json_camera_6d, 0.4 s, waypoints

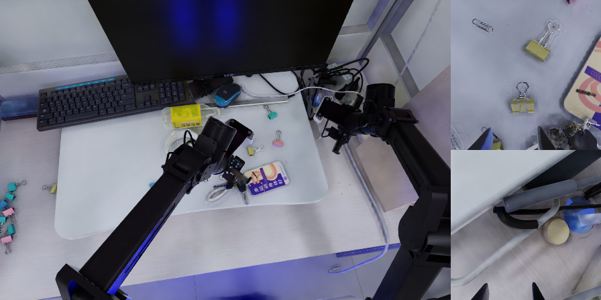R 310 -74 853, -30 -6 95, 45 -89 9, 31. L 6 24 737, 29 0 96, 80 56 -24, 34. Camera 814, 0 -40 -92
{"right": {"position": [0.310, -0.074, 0.853], "rotation": [-0.842, -0.453, -0.292, 0.448, -0.890, 0.088], "gripper": 0.031}, "left": {"position": [0.006, 0.024, 0.737], "rotation": [0.532, -0.831, -0.165, 0.795, 0.557, -0.239], "gripper": 0.034}}

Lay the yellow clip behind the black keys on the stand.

{"right": {"position": [0.310, -0.074, 0.853], "rotation": [-0.843, -0.453, -0.292, 0.448, -0.890, 0.088], "gripper": 0.031}, "left": {"position": [0.023, 0.024, 0.778], "rotation": [0.539, -0.825, -0.168, 0.785, 0.565, -0.256], "gripper": 0.034}}
